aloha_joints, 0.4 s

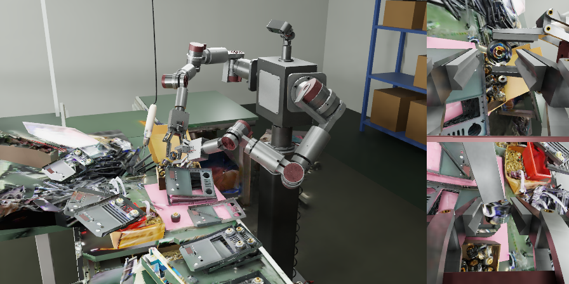R joints 5 97 -7 -32 105 51 -39, 515 82 197, 30 50 -81, 95 -5 32, 37. L joints 50 71 -62 -91 -62 53 -41, 507 105 204, 35 -84 -42, -26 -52 81, 48. Camera 938 1738 880, -32 -88 -34, -94 34 0
[0.867, 1.232, -1.084, -1.583, -1.086, 0.921, -0.713, 0.58, 0.083, 1.689, -0.126, -0.562, 1.831, 0.885, -0.679, 0.45]

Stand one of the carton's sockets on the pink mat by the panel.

[0.850, 1.273, -1.062, -1.525, -1.081, 0.889, -0.679, 0.60, 0.083, 1.689, -0.125, -0.561, 1.831, 0.885, -0.679, 0.00]
